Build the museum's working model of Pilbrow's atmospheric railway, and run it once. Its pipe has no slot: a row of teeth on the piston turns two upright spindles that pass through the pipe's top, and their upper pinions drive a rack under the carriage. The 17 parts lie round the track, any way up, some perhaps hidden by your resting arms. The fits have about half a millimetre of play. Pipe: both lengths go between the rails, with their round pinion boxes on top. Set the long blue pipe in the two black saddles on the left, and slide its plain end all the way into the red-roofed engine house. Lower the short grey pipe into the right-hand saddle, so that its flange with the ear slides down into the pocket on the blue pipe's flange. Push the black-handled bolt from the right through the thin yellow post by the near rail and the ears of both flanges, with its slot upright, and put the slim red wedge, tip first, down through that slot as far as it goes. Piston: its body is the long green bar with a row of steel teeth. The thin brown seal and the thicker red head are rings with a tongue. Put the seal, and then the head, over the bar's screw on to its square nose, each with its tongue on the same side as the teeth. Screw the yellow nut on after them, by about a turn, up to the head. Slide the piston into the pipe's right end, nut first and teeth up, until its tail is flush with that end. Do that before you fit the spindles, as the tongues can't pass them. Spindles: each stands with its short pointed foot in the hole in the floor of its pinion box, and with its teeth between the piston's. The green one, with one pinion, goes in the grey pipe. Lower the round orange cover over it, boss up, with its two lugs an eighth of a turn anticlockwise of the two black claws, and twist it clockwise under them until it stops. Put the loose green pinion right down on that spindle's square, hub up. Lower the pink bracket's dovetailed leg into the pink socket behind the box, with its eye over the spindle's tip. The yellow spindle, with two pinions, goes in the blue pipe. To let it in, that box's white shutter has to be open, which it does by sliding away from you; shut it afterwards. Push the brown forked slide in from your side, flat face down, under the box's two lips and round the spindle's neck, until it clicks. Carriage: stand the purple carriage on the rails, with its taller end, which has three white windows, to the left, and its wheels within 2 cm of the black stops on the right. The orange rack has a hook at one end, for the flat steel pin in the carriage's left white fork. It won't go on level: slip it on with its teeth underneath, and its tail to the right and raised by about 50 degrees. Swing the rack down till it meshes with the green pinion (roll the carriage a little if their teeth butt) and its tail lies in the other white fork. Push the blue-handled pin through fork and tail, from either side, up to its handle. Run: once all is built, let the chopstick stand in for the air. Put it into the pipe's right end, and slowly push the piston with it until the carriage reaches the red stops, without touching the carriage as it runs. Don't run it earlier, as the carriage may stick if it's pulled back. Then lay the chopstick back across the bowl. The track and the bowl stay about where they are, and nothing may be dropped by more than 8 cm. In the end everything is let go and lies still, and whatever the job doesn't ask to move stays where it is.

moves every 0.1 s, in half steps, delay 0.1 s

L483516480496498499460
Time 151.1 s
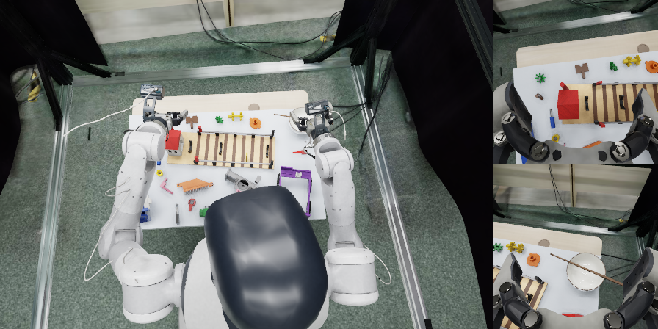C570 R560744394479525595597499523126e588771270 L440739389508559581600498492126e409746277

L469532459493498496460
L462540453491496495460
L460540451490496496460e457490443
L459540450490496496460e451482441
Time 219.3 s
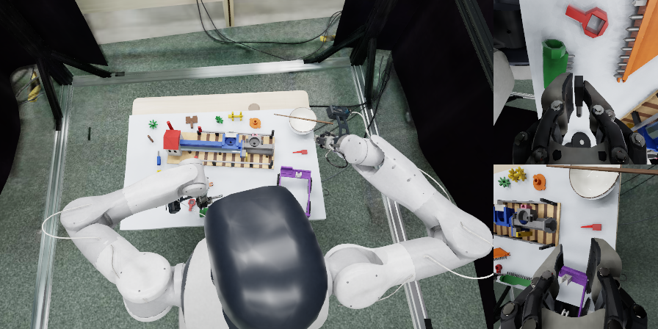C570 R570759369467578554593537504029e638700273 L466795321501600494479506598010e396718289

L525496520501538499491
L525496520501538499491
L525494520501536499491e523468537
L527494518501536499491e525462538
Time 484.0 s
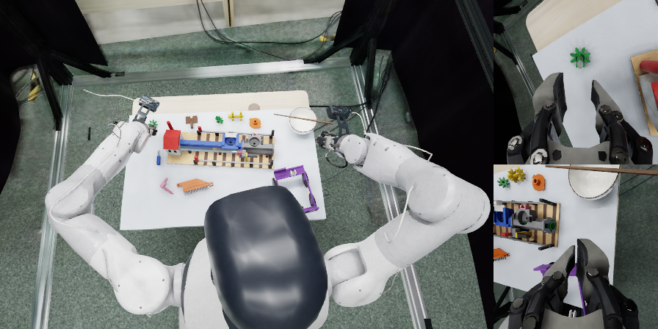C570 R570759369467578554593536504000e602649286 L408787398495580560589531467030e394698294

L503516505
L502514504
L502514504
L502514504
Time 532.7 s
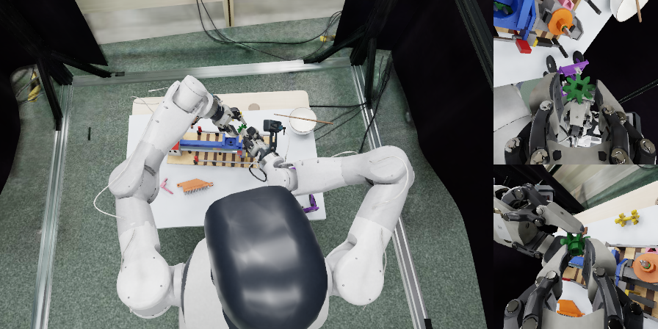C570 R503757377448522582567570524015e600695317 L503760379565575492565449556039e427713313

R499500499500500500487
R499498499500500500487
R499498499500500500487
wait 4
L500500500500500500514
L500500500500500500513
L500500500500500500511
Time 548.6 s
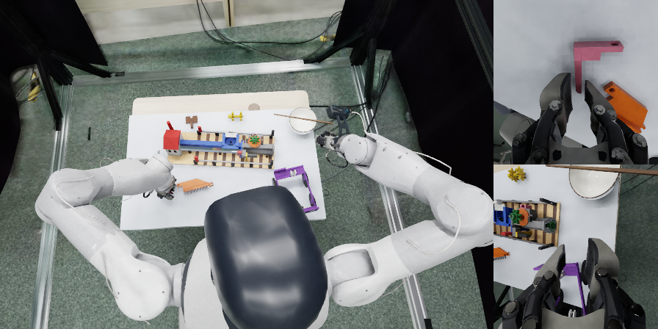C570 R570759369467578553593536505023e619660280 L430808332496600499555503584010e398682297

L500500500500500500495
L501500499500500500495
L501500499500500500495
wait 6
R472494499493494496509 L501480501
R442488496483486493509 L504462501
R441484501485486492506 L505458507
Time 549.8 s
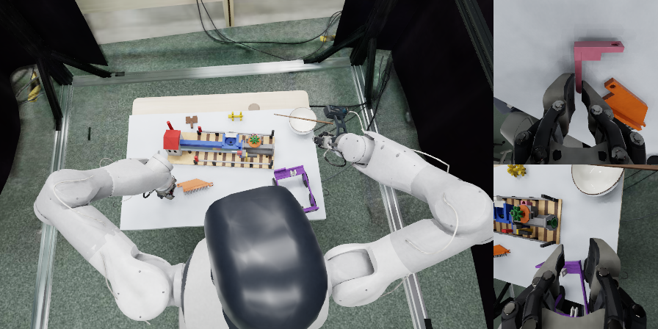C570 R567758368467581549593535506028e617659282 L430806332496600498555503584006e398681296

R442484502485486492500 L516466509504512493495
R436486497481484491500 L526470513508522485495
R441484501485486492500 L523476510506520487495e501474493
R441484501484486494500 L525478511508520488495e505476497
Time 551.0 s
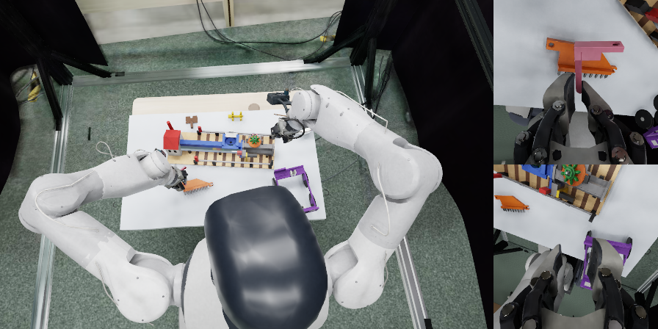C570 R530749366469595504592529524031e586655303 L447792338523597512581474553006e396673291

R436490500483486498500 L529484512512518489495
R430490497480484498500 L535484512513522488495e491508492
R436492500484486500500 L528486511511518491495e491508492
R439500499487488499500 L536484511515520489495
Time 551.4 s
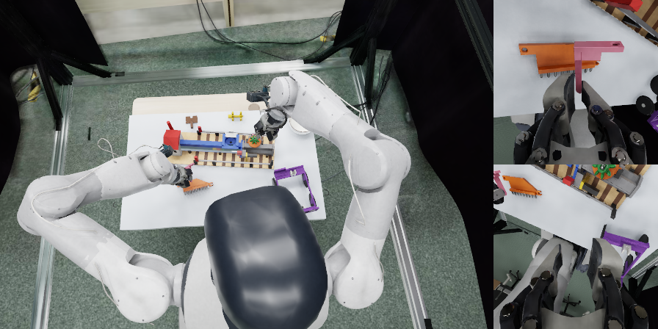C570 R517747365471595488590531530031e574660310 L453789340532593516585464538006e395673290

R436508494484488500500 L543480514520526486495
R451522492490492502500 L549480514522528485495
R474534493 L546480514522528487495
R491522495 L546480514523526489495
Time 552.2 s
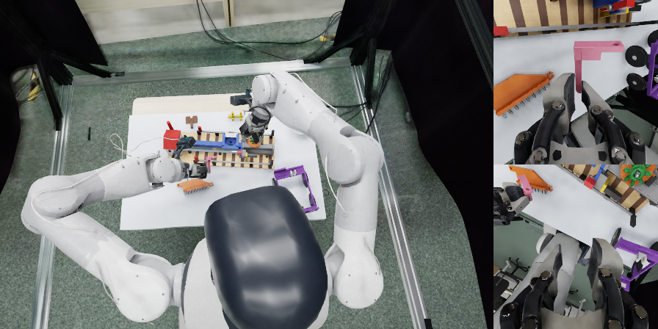C570 R507751363472594479588534534031e566667315 L472781347557577528582444488006e395677291

L546480517529522488495
L546480514529522488495
L546482517531520490495
L546482517531518493495
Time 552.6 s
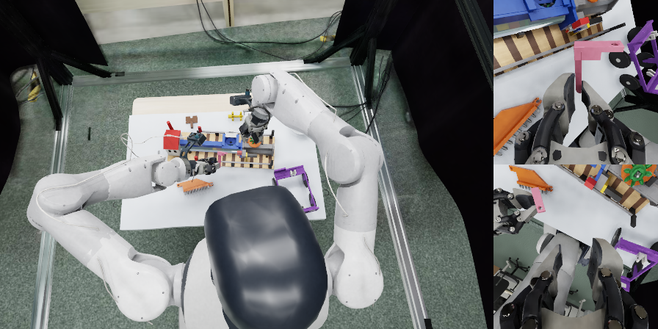C570 R507751363472594479588534534031e565667315 L482776351569564534573442462006e396679294

L546482517531518493495
L548480516532518491495e508526515
L545482516532518491495e508530515
L542482516529514491495
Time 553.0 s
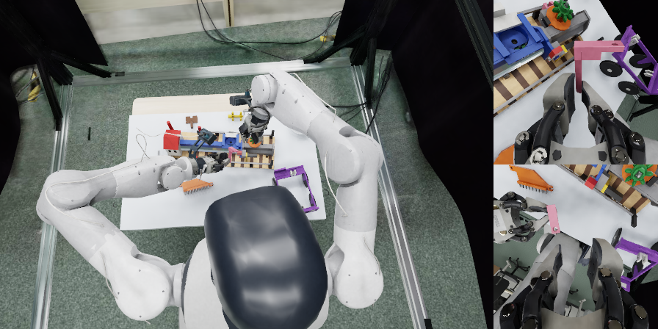C570 R507751363472594479588534534031e565668315 L492772354577551538562450440006e398683297

L536486513527510494495
L529490510521508495495
L516496506510504498495
L510498506510502498495
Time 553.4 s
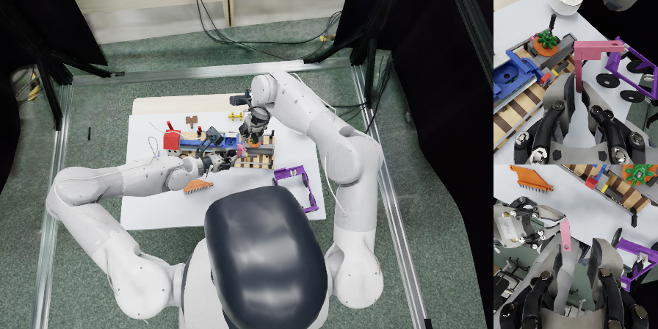C570 R507751363472594479588534534031e565668315 L499769356582541540555458428006e400686300

L513494506513504498495
L513496506511504499495
L513496509511502499495
L513496506510502498495
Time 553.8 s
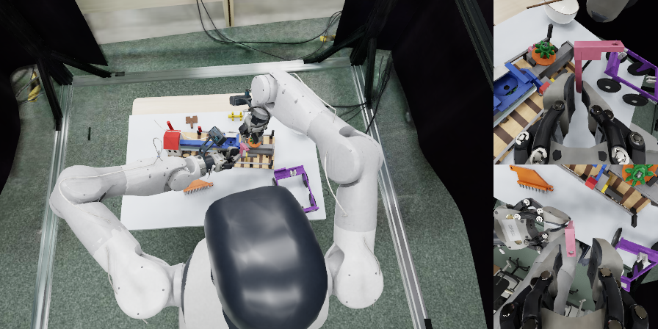C570 R507751363472594479588534534031e565668315 L502767357584536541553464423006e402688301

L512496505510504498495
L510496506508504499495
L506498505
hold
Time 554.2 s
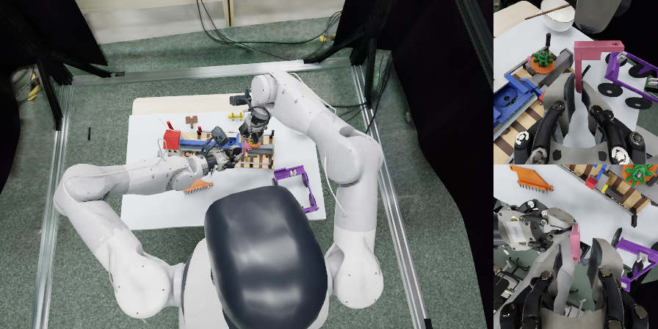C570 R507751363472594479588534534031e565668315 L504766358585533541551467420006e403689303

Le496508496
Le496508496
hold
hold
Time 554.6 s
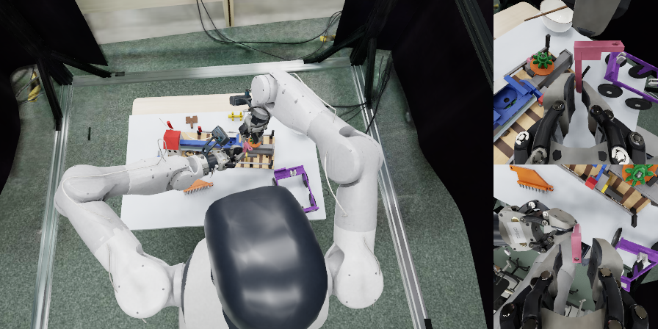C570 R507751363472594479588534534031e565668315 L505766358585532541550468420006e403690302

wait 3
R500506497501496499500
R500512494501494496500
R498516496
R498516496
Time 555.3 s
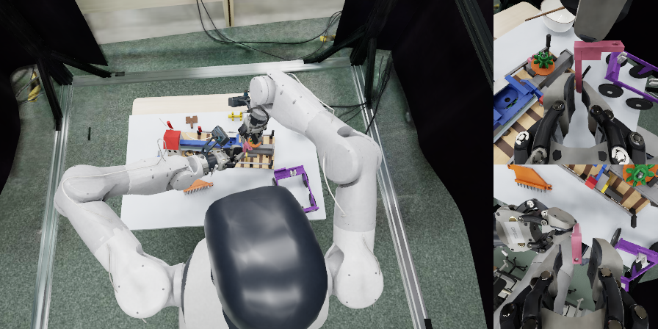C570 R506753362474594479588533536031e564668315 L504766358585533541551468420006e403690302

R499516499
R500516497
R500514497
R500512497
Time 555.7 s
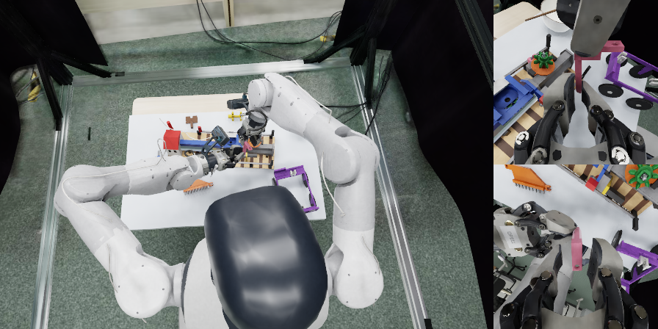C570 R505755362474594479588533536031e564669315 L504766358585533541551468420006e403690302

R501508499
R503506500
R503504500
hold
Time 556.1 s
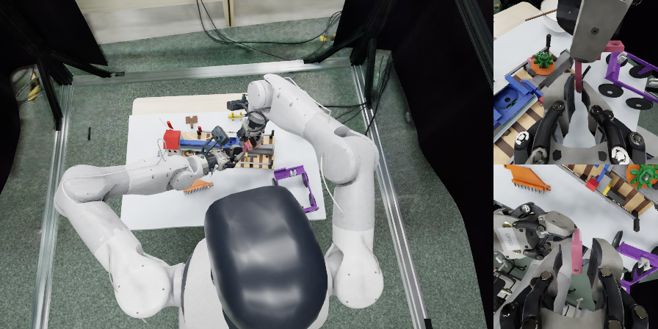C570 R505756362474594478587533536031e564669315 L504766358585533541551468420006e403690302

R503502500501500499468
R501500501503500500468
R503500503503500500481
R501500501500500500488
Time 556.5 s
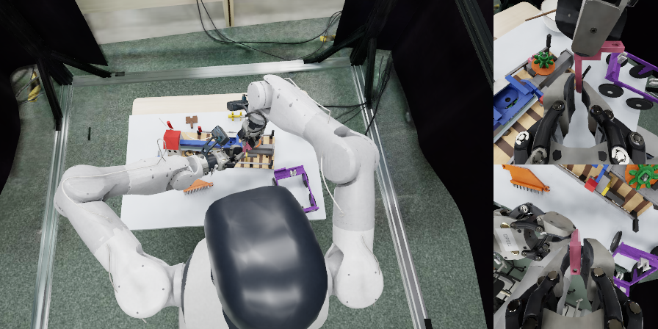C570 R505757362474594479588532536013e564669315 L504766358585533541551468420006e403690302

R501500501500500500488
R501500501500500500488
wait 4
L500500500500500500515
L500500500500500500515
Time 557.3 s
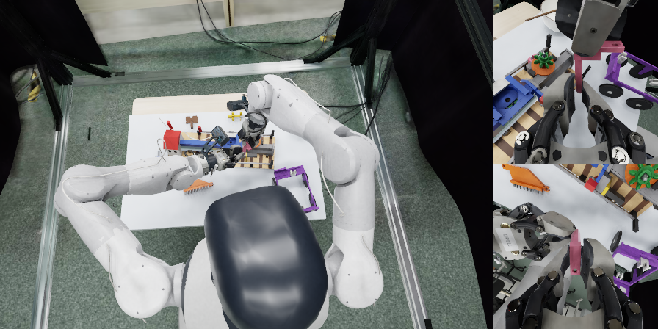C570 R505756362474594479588532536013e564669315 L504766358585533541551468420007e403690302

L500500500500500500512
hold
hold
hold
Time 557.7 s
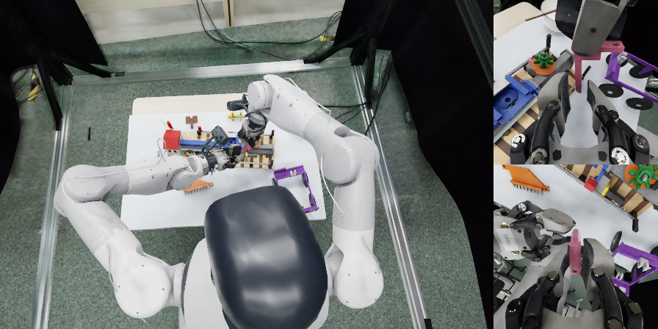C570 R505756362474594479588532536013e563669315 L504766358585533541551468420020e402690302

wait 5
R510500525509510492490 L483494493
R520500550517522483490 L466488484
R520504558522526482490 L452498497503492503500
R520510558520526483490 L447512514503484505500
R520518550519526485490 L462532533505478507500
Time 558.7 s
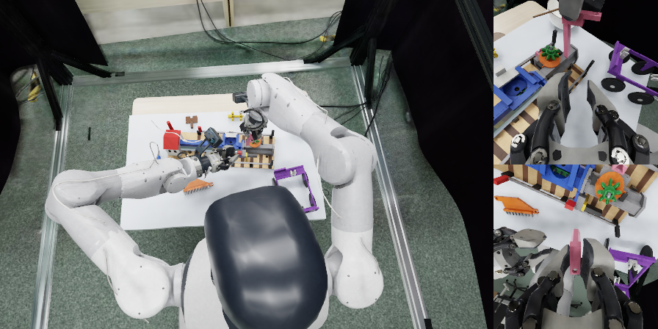C570 R509757372482598494595519525013e561668314 L497766358583534545554470422020e399689299

R515526543520524486490 L482542548503476508500
R508524524512516489490 L495536533500484506500e509532511
R510530519511516491490 L497532537503482505500e510536509
R510532528516520491490 L491540546505478507500
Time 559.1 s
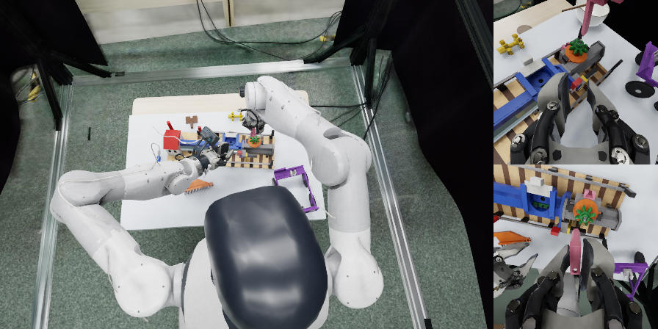C570 R513761380491599509599508511013e558668314 L493773366573537557567475430020e400693300

R508530518512516492490 L498534536503484505500
R503534511511512494490 L501516517501492501500
R505534512512514495490 L502502504
R503534505510512495490e505518510
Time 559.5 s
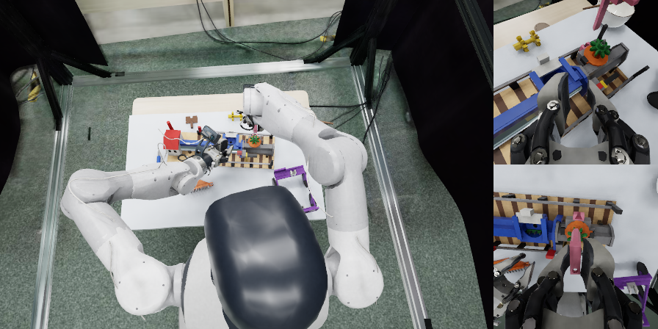C570 R515767386498598521600502499013e557670315 L492779372566537565574478437020e402698302

R502526504507508495490e503516508
R499522499
R498520496
R497518495
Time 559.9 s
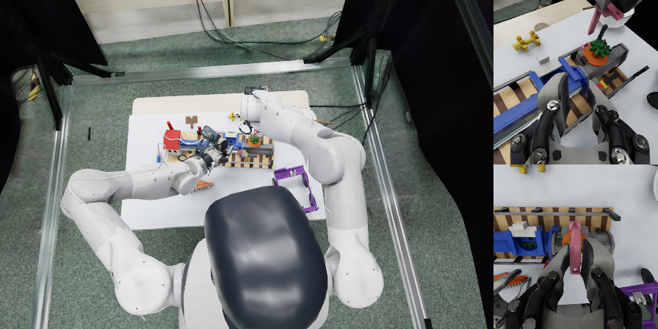C570 R516771387501597526600500495013e557673317 L492779372566537565574478437020e403698302

R497518495
R497518497
R497516497
R499510499
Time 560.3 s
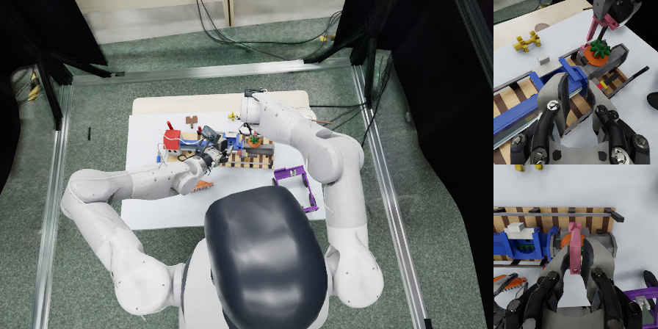C570 R515775387501597526600500495013e557675318 L492779372566537565574478437020e402698302

R497504497
hold
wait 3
R496504496499502501490
R494506495
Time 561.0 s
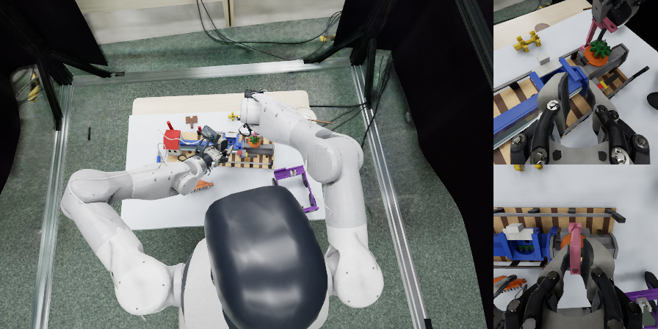C570 R515776387501597525600500494013e557675318 L492779372566537565574478437020e402698302

R497506497
hold
hold
hold
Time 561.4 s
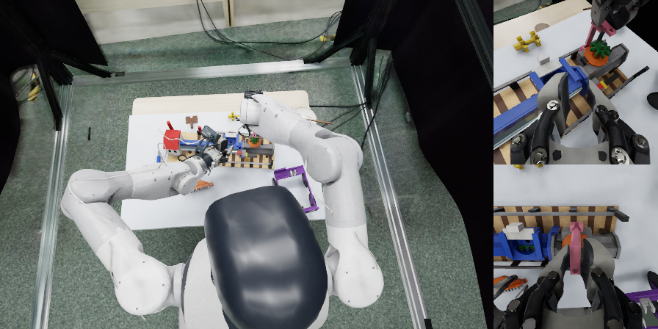C570 R515777386501597525600501494013e557676318 L492779372566537565574478437020e402698302

R500502500
R501504501500502500490
R501506501
R500508500
R500510500
R500512500
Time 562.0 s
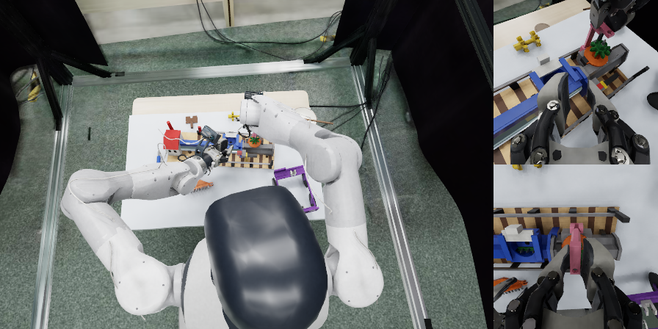C570 R515778387501597525600501493013e557677318 L492779372566537565574478437020e402698302

R500512500
R499514499
R500514500
R500514500
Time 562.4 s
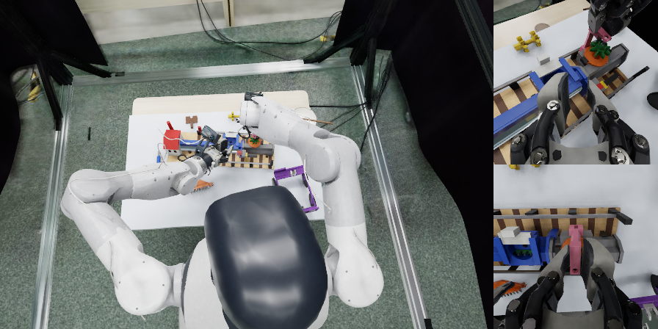C570 R515780387501597525600500493013e557678319 L492779372566537565574478437020e402698302

R500514500
R500514500
R500510500
R500500500
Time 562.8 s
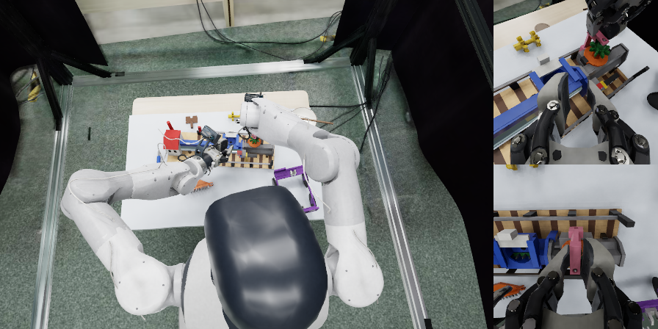C570 R515782387501597525600501492013e557680319 L492779372566537565574478437020e402698302

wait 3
R500500500500500500514
R500500500500500500510
R500502500500500500507
hold
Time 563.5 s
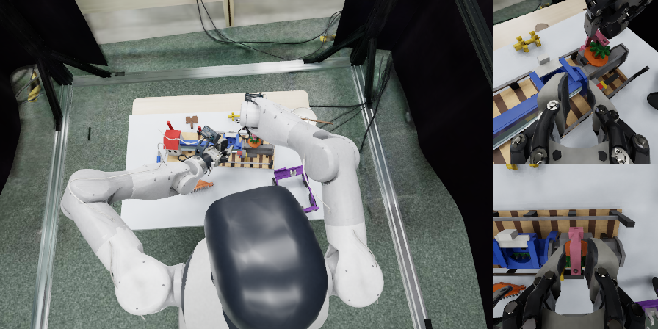C570 R515782387501597525600501493022e556680319 L492779372566537565574478437020e402698302

hold
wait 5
R499490499 L486494498496498502500
R498484496 L474488496490494502500
R497482495 L474484496490494502500
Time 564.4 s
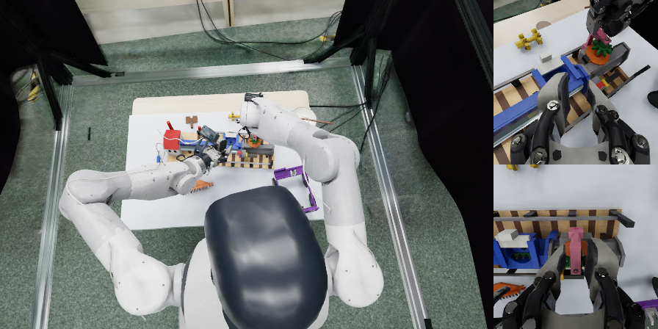C570 R515781387501597525600501493022e556679319 L490778372565539565575477438020e401697301

R498486493 L483486495493496499500
R500490494 L486490498494496500500
R500492494 L487494497494496500500
R500492494 L489492498494498500500
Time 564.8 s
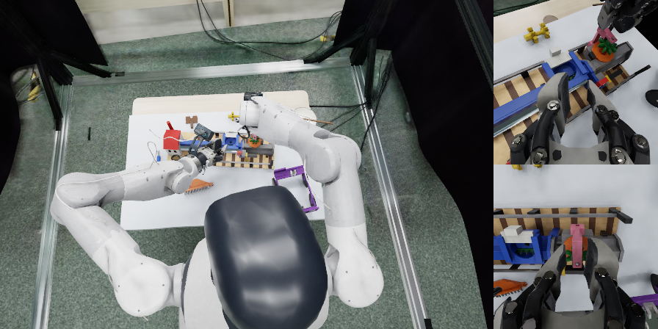C570 R514779386501597526600501493022e557677318 L486776371563543565578474443020e398694298

R500490494 L487492497494498500500
R500490494 L489490498497498500500
R501494496 L493494496497498500500
R503496497 L497498497
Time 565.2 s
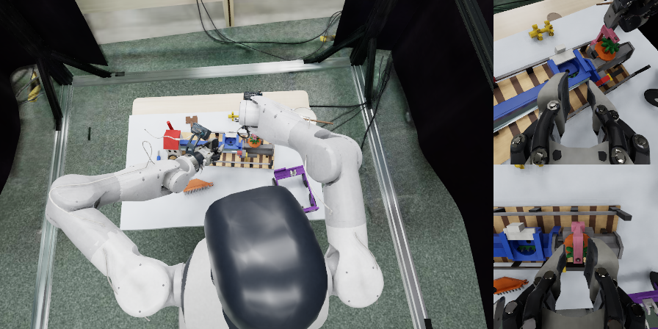C570 R514777386501597526600501493022e557676318 L483775371561545565579473445020e397692297

R501498499
hold
hold
hold
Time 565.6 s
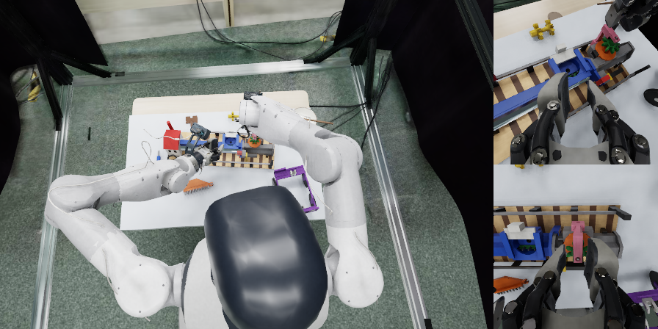C570 R514777386501597525600501493022e557676318 L483775371561545565579472445020e396691296

R488498495502508507478 L474488493489492501500
R476496494504514517478 L447476490480486501500
R475496492504512517489 L446468495483486501500
R476500494504514517500 L447468493485484502500
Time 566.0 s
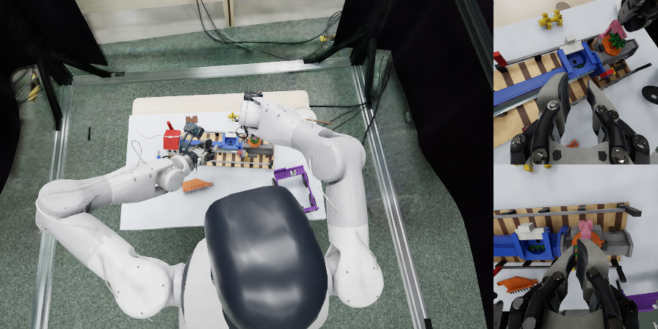C570 R511777385496596528599508487000e559676318 L476772369556552564583468454020e392688291

R470504495504516520500 L441466491482482503500
R474508493503512518500 L449468495484486500500
R474510493501512517500e507504501 L447468496486484501500e472494451
R470510495501514520500e506506502 L440468492482480503500e473498446
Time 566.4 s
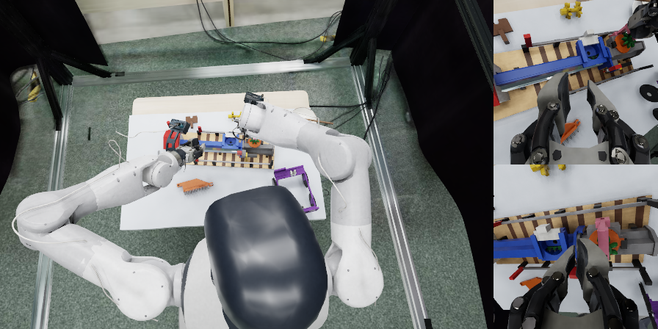C570 R506777385486594531595521477000e564677319 L464767367548562563588464468020e387684282

R476510497502512515500 L450466496486484501500
R476512494501512517500 L450464496489484501500
R471510496500514521500 L440466492485480502500
R474510496500512518500 L447468496487482502500
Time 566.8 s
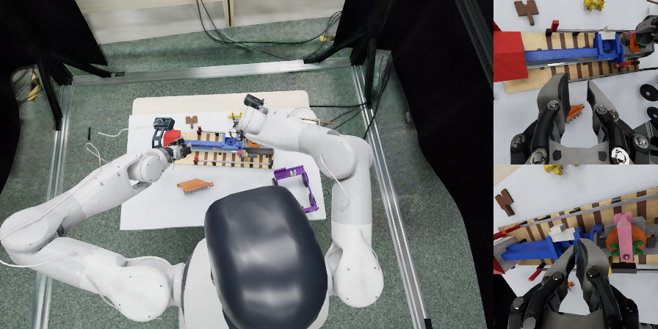C570 R500779385478591535588534468000e565679320 L453762365538570560592463485020e382683273

R474512496500510518500 L449466497490482502500
R476512494500510518500 L450470493487482502500
R480512496500510516500 L454470497490484502500
R486508495499508513500 L469478502495488503500
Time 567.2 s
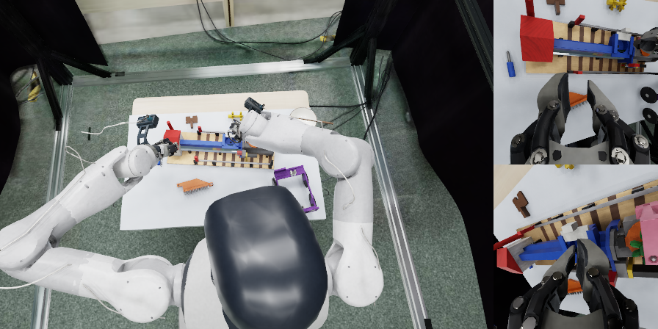C570 R495781385469587538580545461000e568683322 L442757363529577557593464501020e380682266

R483514495498510514500 L485488502499494501500
R480518498498510517500 L499494501
R480518496498508517500
R490510496499506510500
